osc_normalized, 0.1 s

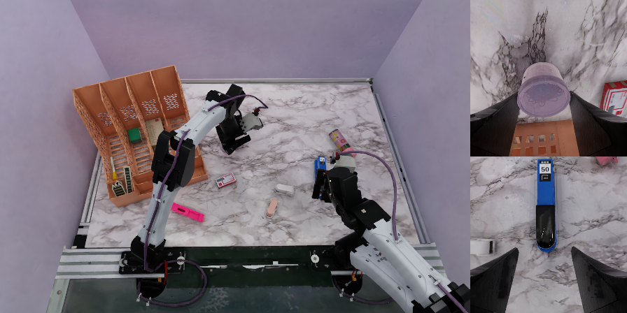R 217 -265 91, 77 -9 -63, -10 -99 1, 68. L 404 60 45, 2 -27 -96, -95 -30 7, 60. Camera -146 58 961, 48 -2 -88, -2 -100 2

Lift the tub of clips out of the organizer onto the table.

[0.021, -0.008, -0.071, -0.003, 0.014, 0.005, -0.58, 0.000, 0.000, 0.000, 0.000, 0.000, 0.000, 0.10]
